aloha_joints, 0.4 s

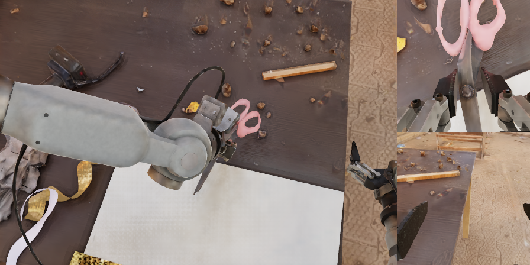R joints -80 65 43 112 24 -21 -11, 538 -320 113, 95 12 -29, 14 -99 3, 100. L joints 140 61 -88 -113 -136 8 -49, 490 6 94, 47 -19 -86, -38 -92 0, 25. Camera 107 -8 917, 43 8 -90, 19 -98 0
[2.438, 1.065, -1.543, -1.975, -2.375, 0.137, -0.857, 0.25, -1.398, 1.132, 0.750, 1.954, 0.414, -0.370, -0.185, 1.00]

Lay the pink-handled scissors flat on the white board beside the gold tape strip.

[2.456, 1.183, -1.547, -2.102, -2.299, 0.125, -0.859, 0.00, -1.398, 1.132, 0.750, 1.954, 0.414, -0.370, -0.185, 1.00]
